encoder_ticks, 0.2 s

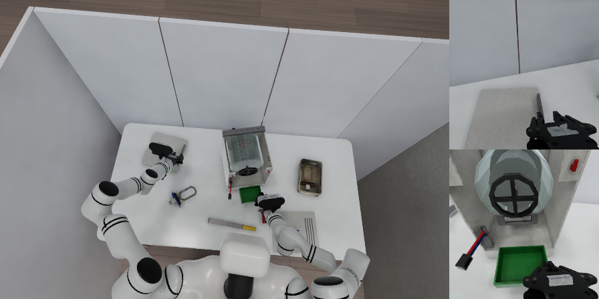R joints 19 99 -150 -107 -13 59 71, 365 -116 81, 67 18 -72, 25 -97 -1, 3. L joints -56 -70 -2 -71 -5 12 68, 513 286 93, 63 -11 -77, -17 -99 0, 26. Camera 34 44 1269, 41 2 -91, 9 -100 2
2262,3176,340,827,1904,2723,2858,3,1416,1247,2020,1243,1995,2190,2820,26

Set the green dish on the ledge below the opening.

2341,3227,382,912,1953,2728,2850,0,1416,1247,2020,1243,1995,2190,2820,26
